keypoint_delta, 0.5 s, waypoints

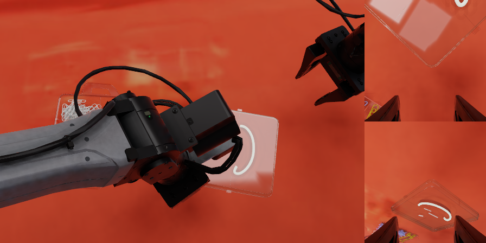R 236 608 317, -37 92 -8, 53 14 -84, 51. L 16 639 176, 18 98 13, 57 0 -82, 49. Camera 712, 3 92 38, 100 -3 0

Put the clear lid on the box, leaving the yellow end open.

R489526499499502479479484477 L500500500503500497498500505
